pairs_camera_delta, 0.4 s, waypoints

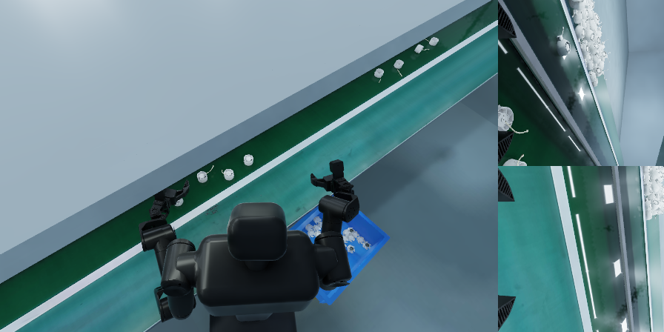R 337 25 1349, -24 -38 89, 95 -28 14, 94. L -331 52 1333, 21 -68 71, 98 20 -11, 94. Camera 1308, 1 -52 -85

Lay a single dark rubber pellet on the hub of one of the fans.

L: position x=+23 y=+1 z=+1 rotation rx=-2.7 ry=-1.3 rz=+6.7 grip=-7
